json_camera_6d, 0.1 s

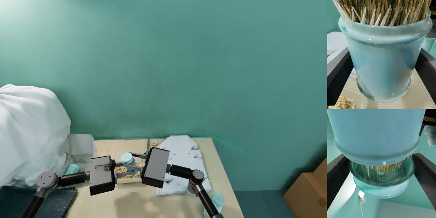R -145 214 659, -98 -20 8, -18 54 -82, 49. L -145 259 689, 93 -7 37, 36 43 -83, 47. Base. Camera 770, -1 -83 -55
{"right": {"position": [-0.145, 0.214, 0.659], "rotation": [-0.123, 0.814, 0.567, -0.180, 0.544, -0.820], "gripper": 0.049}, "left": {"position": [-0.145, 0.259, 0.689], "rotation": [0.103, -0.901, -0.422, 0.358, 0.429, -0.829], "gripper": 0.047}, "base": [0.000, 0.000, 0.000]}

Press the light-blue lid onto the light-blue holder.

{"right": {"position": [-0.145, 0.213, 0.659], "rotation": [-0.123, 0.814, 0.567, -0.180, 0.544, -0.820], "gripper": 0.007}, "left": {"position": [-0.144, 0.260, 0.687], "rotation": [0.104, -0.901, -0.420, 0.357, 0.428, -0.830], "gripper": 0.002}, "base": [0.000, 0.000, 0.000]}
